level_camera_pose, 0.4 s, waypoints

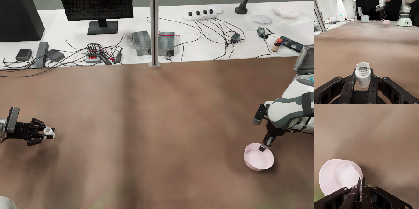R 461 883 475, -15 97 -19, 56 24 80, 5. L -491 893 555, 90 42 15, 17 0 -99, 34. Camera 954, 0 78 63, 100 0 0
R615721369485597481556524580005 L377723389590542515517500401034

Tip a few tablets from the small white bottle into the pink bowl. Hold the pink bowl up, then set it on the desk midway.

R615716368486597480556524579000 L377718388590542515516500401000
